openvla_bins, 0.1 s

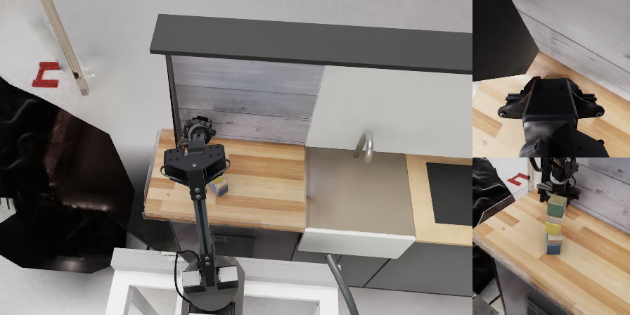R -106 -37 1153, -17 19 97, 91 -34 23, 27. Camera 995, 0 -51 -86

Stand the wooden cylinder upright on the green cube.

133 126 110 127 130 129 82
